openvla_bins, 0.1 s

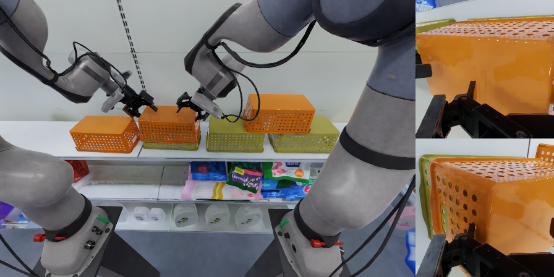R -103 -100 796, -61 52 59, -79 -45 -42, 88. L -266 -109 806, 62 57 53, -78 40 48, 88. Camera 643, -1 -72 -69

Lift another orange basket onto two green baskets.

129 119 120 128 128 128 255 129 119 120 128 128 128 255
